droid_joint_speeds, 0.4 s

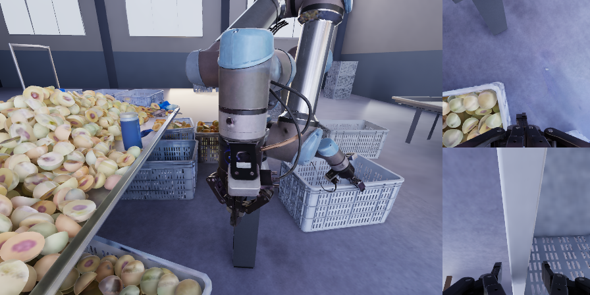R joints -154 -34 111 -179 -47 -70, -538 73 257, -69 -17 -71, 21 -98 3, 56. L joints 150 -105 135 -120 -90 -2, 50 656 520, 1 1 -100, -89 46 -1, 0. Camera 62 991 804, 5 -92 -38, -100 -6 1

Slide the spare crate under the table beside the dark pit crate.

[0.21, -0.37, -0.03, 0.26, -0.14, 0.24, 0.00, 0.00, 0.00, 0.00, 0.00, 0.00, 0.00, 1.00]
